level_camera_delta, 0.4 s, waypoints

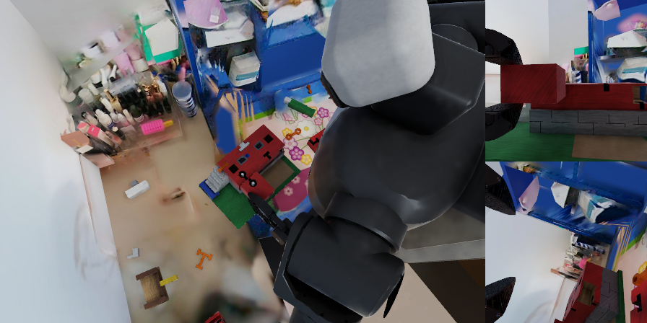R 238 783 433, -99 2 15, -14 36 -92, 84. L 24 901 216, -68 1 73, 1 100 -1, 44. Camera 1000, 0 94 34, 100 0 0

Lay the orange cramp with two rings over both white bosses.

R500500500500500500499 L499511500500500500456
